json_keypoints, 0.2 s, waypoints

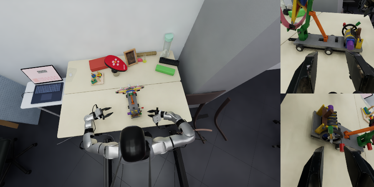R 228 -110 108, 24 87 -44, 77 10 63, 28. L 276 184 121, 33 -93 -15, -94 -33 1, 38. Camera 45 -41 994, 38 -2 -93, -9 -100 -2
{"right": {"points": [198.9, -214.5, 160.1, 209.3, -112.8, 92.8, 246.3, -108.1, 122.8]}, "left": {"points": [236.6, 296.1, 139.2, 248.6, 174.5, 121.6, 303.0, 193.6, 121.2]}}

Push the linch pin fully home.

{"done": true}
